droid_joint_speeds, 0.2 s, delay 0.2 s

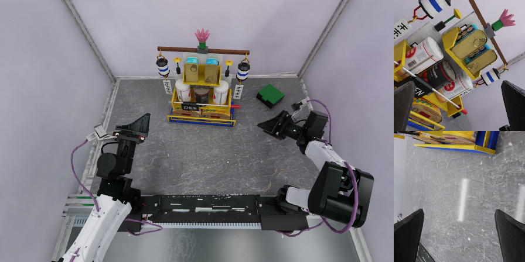R joints -19 74 32 4 -57 27, 306 -250 142, 68 65 -35, 12 -56 -82, 69. L joints -14 20 12 23 -7 -57, 257 234 293, 96 -11 26, -27 -49 83, 84. Camera -108 16 857, 49 3 -87, 1 -100 -3

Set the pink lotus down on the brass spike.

done
